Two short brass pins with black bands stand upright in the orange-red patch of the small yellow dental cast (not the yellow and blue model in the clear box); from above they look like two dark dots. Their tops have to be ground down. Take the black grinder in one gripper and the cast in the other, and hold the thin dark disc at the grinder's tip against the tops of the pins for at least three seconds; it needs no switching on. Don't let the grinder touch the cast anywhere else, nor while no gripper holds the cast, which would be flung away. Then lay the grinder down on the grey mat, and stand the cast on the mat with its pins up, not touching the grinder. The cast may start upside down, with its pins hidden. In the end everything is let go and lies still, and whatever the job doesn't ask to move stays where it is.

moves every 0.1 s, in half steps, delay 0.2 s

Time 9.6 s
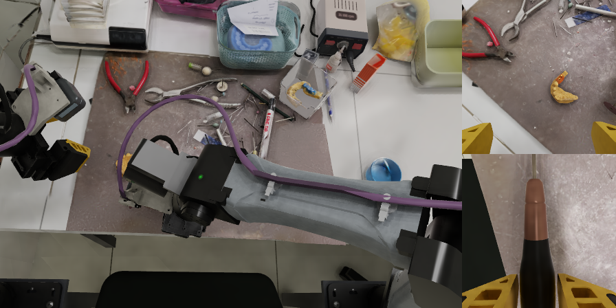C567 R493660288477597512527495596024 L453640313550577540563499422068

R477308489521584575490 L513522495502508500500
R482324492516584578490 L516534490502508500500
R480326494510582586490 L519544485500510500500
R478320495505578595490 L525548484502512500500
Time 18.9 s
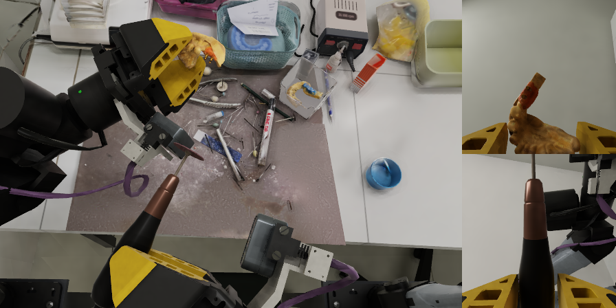C567 R489577263427497568509598515024 L500584316584467543530594515046

R511490512499494504490 L481428437561490478490
R511490512499492504490 L485458454542490484490
R511490512499492504490 L487478470524492490490
R511490512499492504490 L490492484515494494490
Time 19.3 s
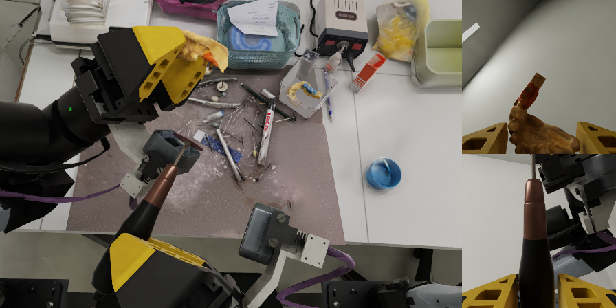C567 R489577265427497568509598515024 L500572306578446530539581544046

R510492510501494504490 L490500492509494496490
R510492510501494504490 L490502494505494497490
R512492508501494504490 L493504495506494499490
R512492509499492504490 L493506495504494499490
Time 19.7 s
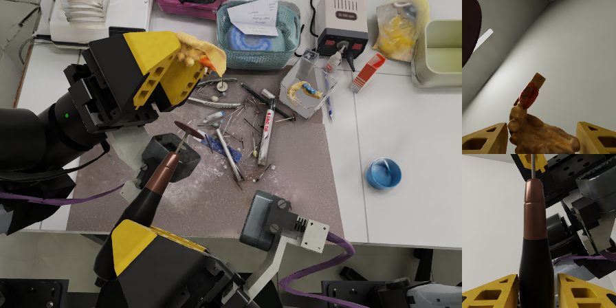C567 R489577267427497568509598515024 L500570305577443528541578548046

R514490509499492504490 L493506497
R514492509499494504490 L495504497
R514492507501494504490 L496498499
R514494507501494504490 L496496499
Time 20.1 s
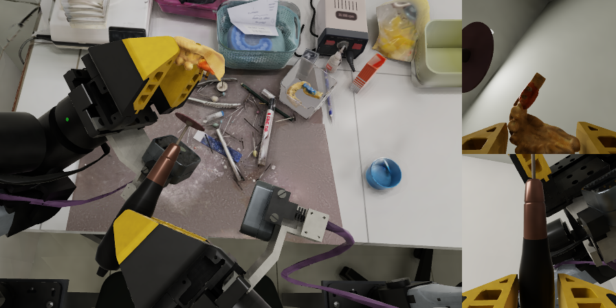C567 R489577269427497568509598515024 L499571304577443528539577550046

R514492509501494504490 L496496499
R516490509499494504490 L498498498
R515488505499494504490
R515490501499494504490 L498498498
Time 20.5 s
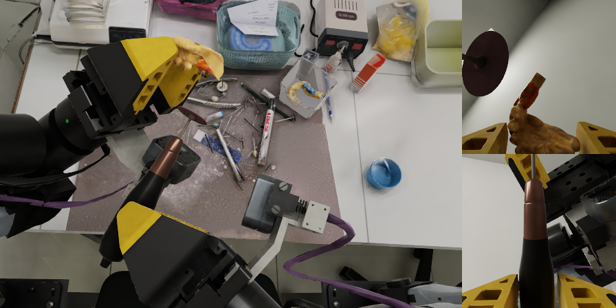C567 R490577271427497568510598515024 L499571305576442529540577550046

R512490499499494506490 L498496498
R512488499499494506490 L498496498
R512488499499494506490 L498496498
R510488500499496506490
